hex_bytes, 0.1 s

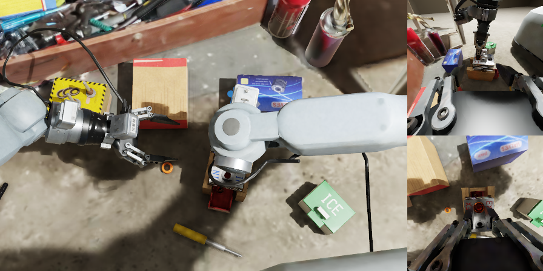R 61 1043 243, 2 99 13, 98 1 -22, 25. L -57 977 248, 91 42 -4, -5 1 -100, 71. Camera 1177, 0 97 26, 100 0 0

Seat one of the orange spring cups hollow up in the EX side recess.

800800800800800800FFF8008008008008008004E5
